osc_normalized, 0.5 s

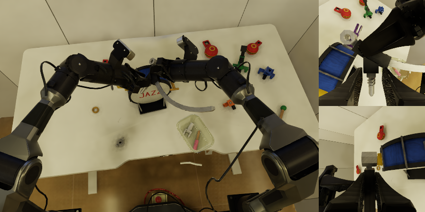R 406 -32 254, 41 73 -54, 3 -61 -80, 15. L 376 8 255, 19 -74 -64, -82 -48 31, 30. Camera -7 -15 868, 43 -3 -90, -7 -100 -1

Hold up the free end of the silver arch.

[0.000, 0.000, 0.000, 0.000, 0.000, 0.000, 1.00, -0.023, 0.162, 0.152, -0.001, -0.001, 0.000, 0.39]
